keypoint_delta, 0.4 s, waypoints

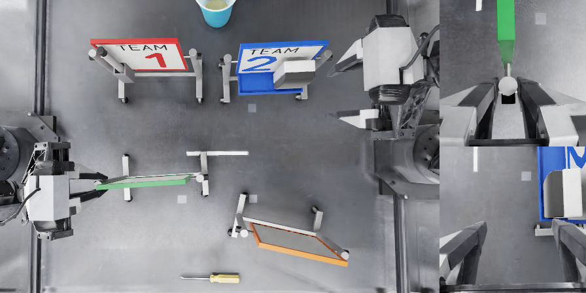R 178 464 101, -53 85 -1, -4 -1 100, 56. L -216 549 -48, 57 82 4, 5 1 -100, 14. Camera 722, 0 100 4, 100 0 0

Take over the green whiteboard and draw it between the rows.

R462520463499500495498500504 L542501547499499511500500483
